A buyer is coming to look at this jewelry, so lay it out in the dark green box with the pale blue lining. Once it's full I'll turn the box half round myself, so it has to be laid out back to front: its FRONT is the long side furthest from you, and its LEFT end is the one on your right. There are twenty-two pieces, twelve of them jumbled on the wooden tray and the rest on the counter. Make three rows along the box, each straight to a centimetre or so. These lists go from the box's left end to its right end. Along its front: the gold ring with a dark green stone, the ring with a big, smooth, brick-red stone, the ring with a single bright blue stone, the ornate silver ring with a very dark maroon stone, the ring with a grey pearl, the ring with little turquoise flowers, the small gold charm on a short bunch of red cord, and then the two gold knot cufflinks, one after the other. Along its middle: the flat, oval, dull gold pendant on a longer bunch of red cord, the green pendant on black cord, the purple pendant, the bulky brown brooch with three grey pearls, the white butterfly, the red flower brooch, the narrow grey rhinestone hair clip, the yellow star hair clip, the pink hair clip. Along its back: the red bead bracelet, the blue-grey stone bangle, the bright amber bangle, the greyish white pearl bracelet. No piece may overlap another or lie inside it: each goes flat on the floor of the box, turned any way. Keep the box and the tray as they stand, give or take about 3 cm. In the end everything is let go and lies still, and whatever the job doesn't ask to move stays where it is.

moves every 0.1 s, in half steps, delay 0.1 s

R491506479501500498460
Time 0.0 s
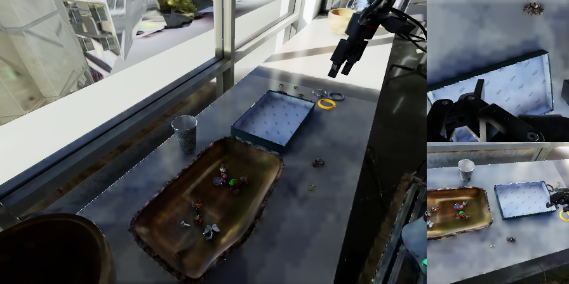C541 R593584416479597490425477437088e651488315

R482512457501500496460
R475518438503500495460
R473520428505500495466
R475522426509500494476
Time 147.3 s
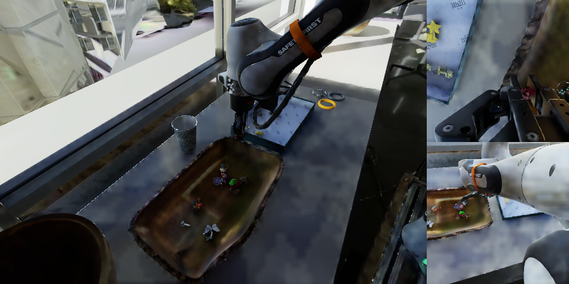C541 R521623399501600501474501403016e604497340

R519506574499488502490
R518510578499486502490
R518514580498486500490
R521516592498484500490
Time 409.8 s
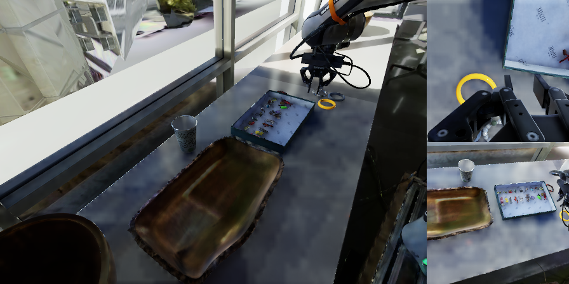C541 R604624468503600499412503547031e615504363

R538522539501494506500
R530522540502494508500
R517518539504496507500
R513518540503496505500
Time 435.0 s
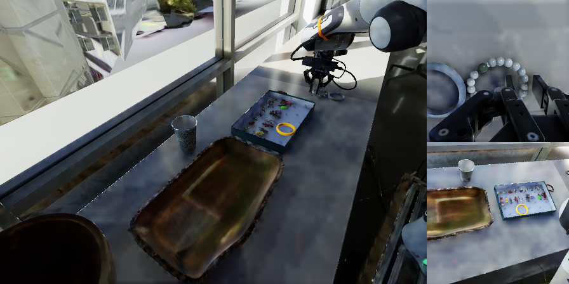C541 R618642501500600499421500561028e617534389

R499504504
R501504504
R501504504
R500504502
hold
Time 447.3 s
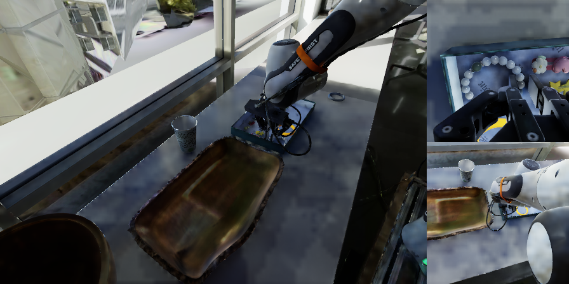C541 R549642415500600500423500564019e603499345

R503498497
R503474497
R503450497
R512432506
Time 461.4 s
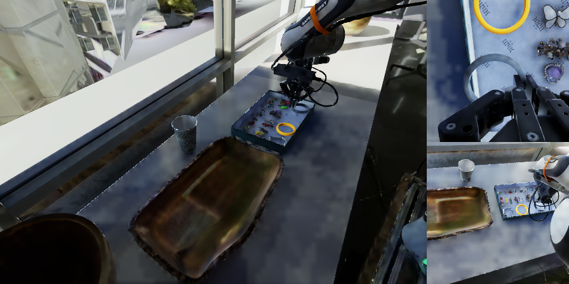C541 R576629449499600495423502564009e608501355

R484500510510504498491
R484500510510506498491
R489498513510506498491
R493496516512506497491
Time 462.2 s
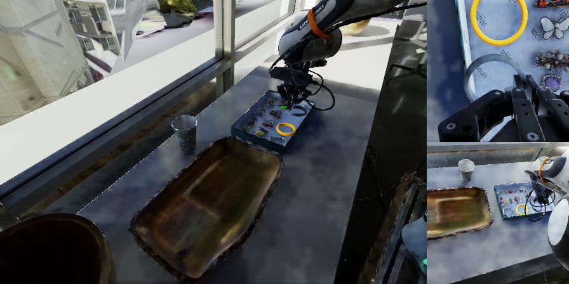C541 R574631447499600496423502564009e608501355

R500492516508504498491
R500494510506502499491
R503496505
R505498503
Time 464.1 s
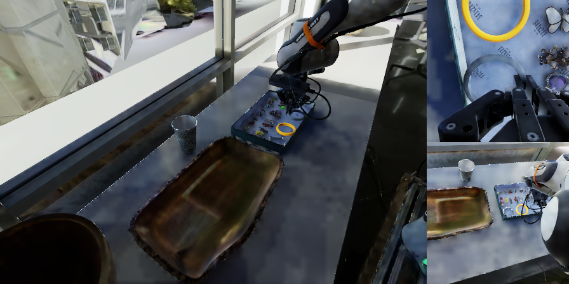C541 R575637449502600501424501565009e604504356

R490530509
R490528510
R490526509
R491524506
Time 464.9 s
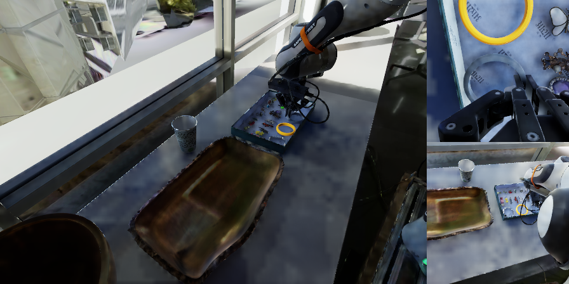C541 R574640449502600501424501565009e603505357

R494514508
R496510509
R494504510
R494500508
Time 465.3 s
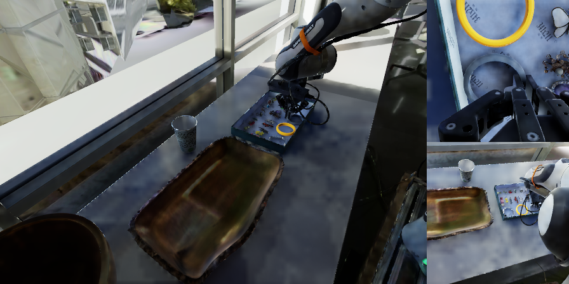C541 R574642449500600500424500565009e603506358

R495498505
hold
hold
R501498496
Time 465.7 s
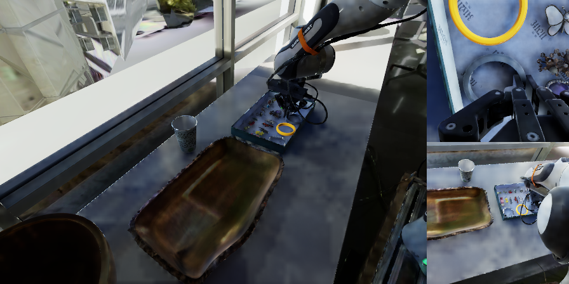C541 R573642450500600501424499565009e603507359

R503500495
R503500495
R503500495
R503500495
R503500495
R503500495
R503500495
R501498498498502499514
R501498498500502498509
R502498500500502498509
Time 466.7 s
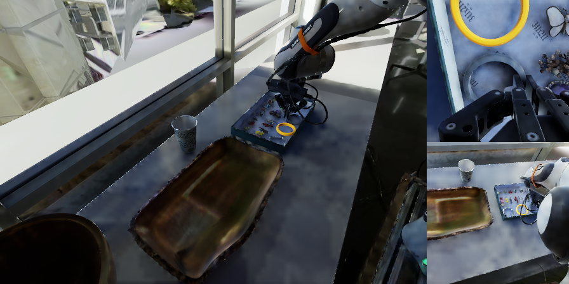C541 R573642450500600500424500565018e603507359

hold
hold
hold
hold
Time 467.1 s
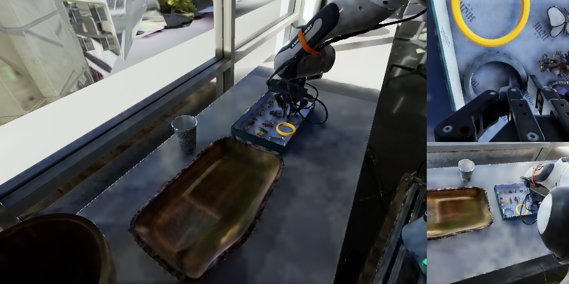C541 R574642450500600500424500565018e603507359

hold
hold
hold
hold
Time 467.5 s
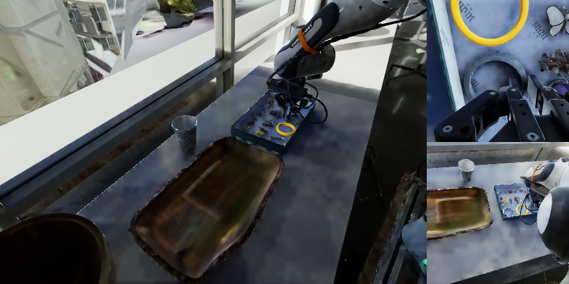C541 R573642450500600500425500566018e602507359

hold
R502476500
R502452500
R501432506500498500500
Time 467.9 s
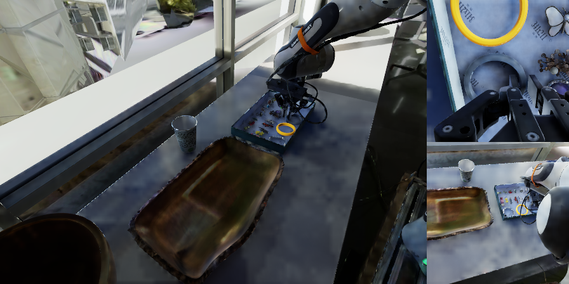C541 R574641450501600500425501566018e603506358

R501420512
R501430520500480502500
R502446526500466502500
R503466530499452502508
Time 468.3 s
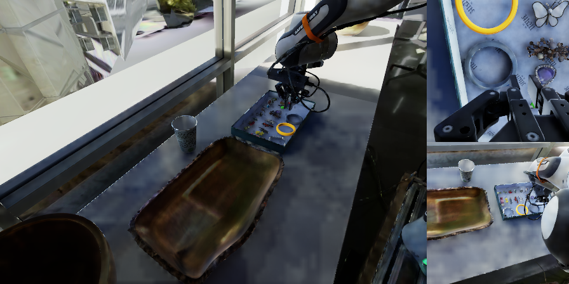C541 R573630453501600500421501561018e605504356

R506480536499446502508
R506486542499442502505
R505490546499442502500
R501496549498440500500
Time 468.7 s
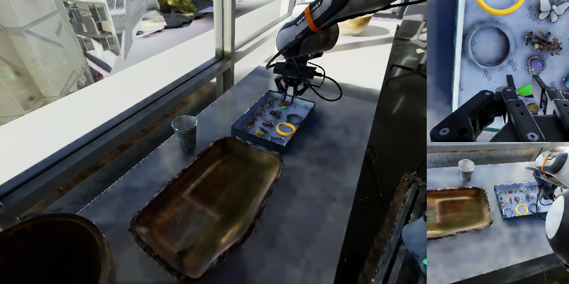C541 R574627457501600500409500542026e606504357

R499500549498440500500
R498502552500440500500
R496504554500440502500
R496504554500440502500
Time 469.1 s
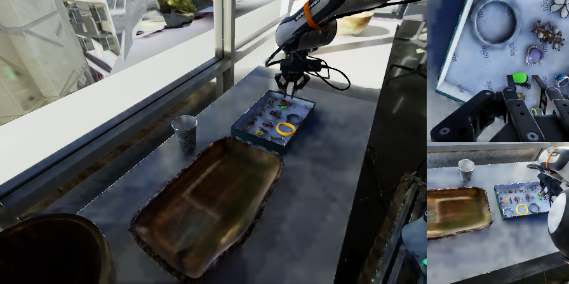C541 R575625463501600500401501515025e607506361

R498504554499440502500
R499504556498440500500
R499506556498440500500
R497506558499440502500
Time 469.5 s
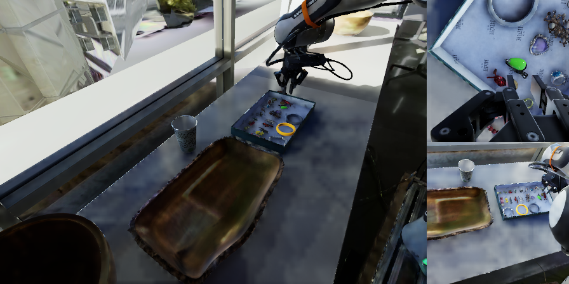C541 R575624469501600500401501487025e607509365

R495508559499440502500
R497508558500440502500
R497508558500440502500
R495510557500440502500
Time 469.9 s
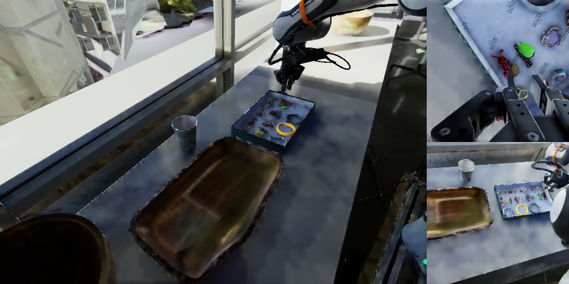C541 R575624477501600500410501457025e607513370

R495510559499440502500
R495510559499440502500
R496510561499442504500
R496512561501442504500
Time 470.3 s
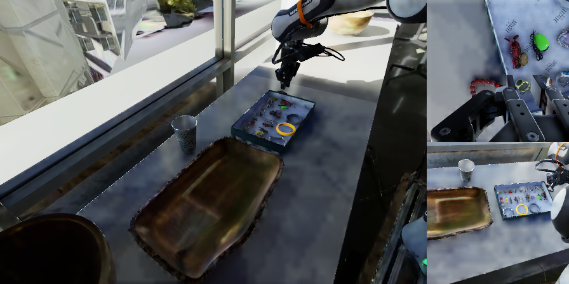C541 R576624482502600499423501436025e607517374

R496512563501440504500
R496512561501440504500
R494512561499440504500
R494514561499440504500
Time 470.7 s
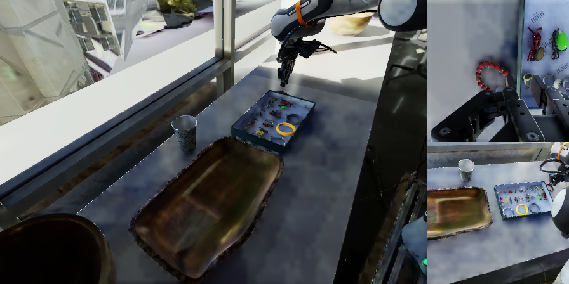C541 R576624488502600499444501417025e608522379

R494514563499440504500
R494516565501440504500
R494518565501440506500
R494516553501456506500
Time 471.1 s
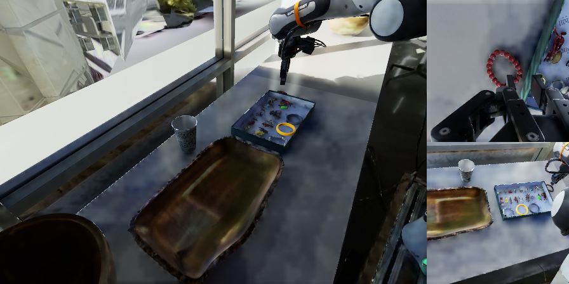C541 R576625495503600499469500405025e609529384

R493516549501460506500
R492516545501462506500
R491514543501462506500
R492512537501472506500
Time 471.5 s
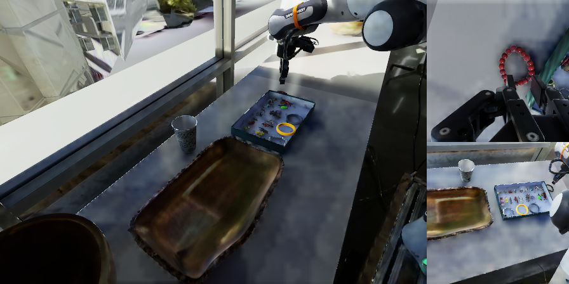C541 R576627499503600499488499401025e610535387

R494514534501474506500
R496514534501474506500
R496516534501472506500
R496518534502470508500
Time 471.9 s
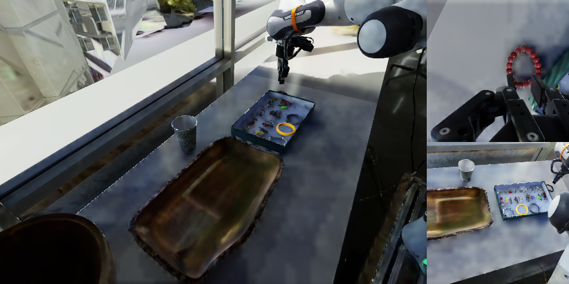C541 R576628502504600499501499400025e610541390

R495516532502474508500
R496512526502482508500
R497508521502488508500
R496504517501492506500
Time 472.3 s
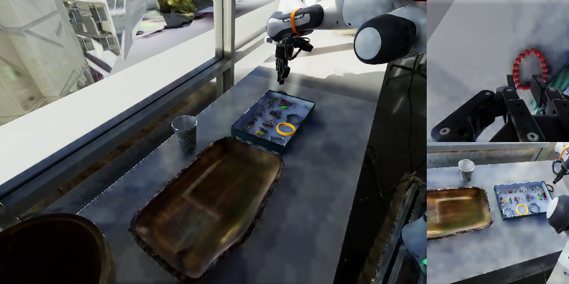C541 R576630504503600499509499400025e610544391

R495504515501494506500
R495504513501494506500
R497504513501496506500
R500504508
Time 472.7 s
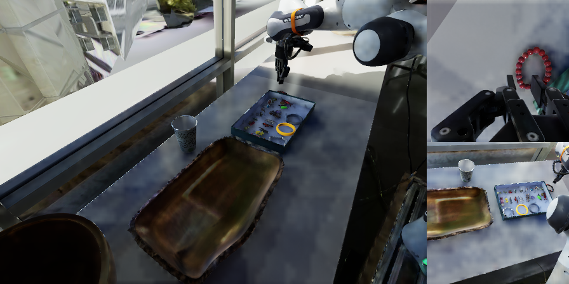C541 R576630505502600499511499401025e611546392

R499502506
R497502503
R496500499
R496500499
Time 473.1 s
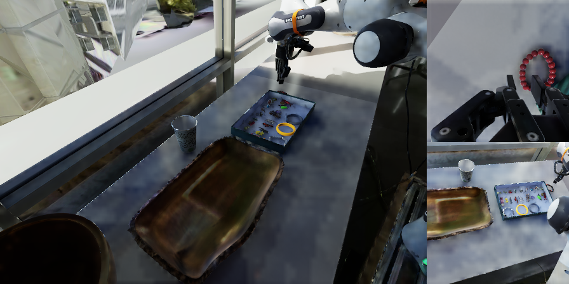C541 R576630506500600499512499401025e612547393

hold
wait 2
R493518489500490500500
R490534484500482500500
R490538482500482500500
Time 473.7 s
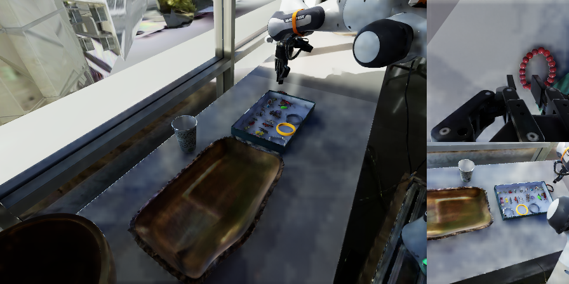C541 R575631506500600499514499401025e611547393

R494544485502488500500
R498540490502494500500
R501536494
R503530495
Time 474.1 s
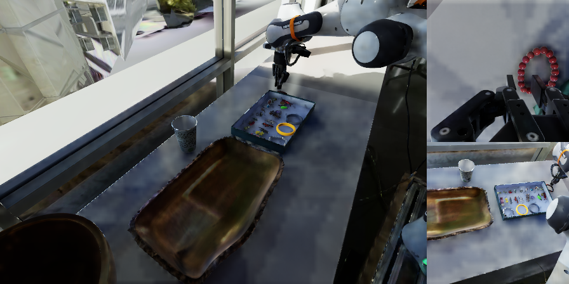C541 R574637504500600499520499402025e611548393

R501528498
R501526498
R502522500
R502518500
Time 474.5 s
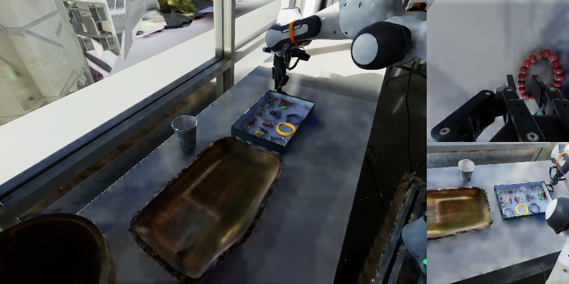C541 R574641504500600499520499402025e611549393

R502516500
R501514498
R501512496
R501510496
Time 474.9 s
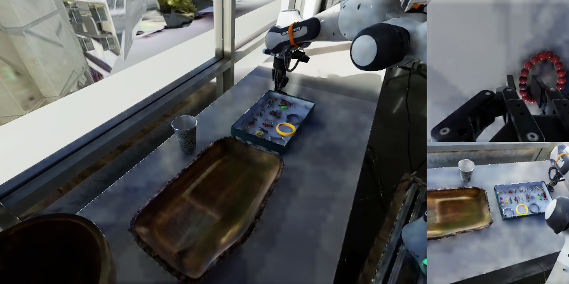C541 R574642504500600499520499402025e611550393

R501508496
R501506496
R501504496
R501504496
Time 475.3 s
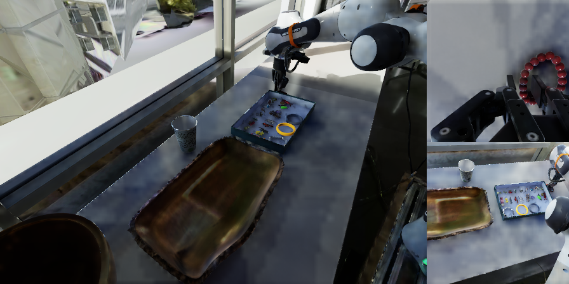C541 R574643504500600499520499402025e611549393

R503502493
R503500493
R503500493
R503500493
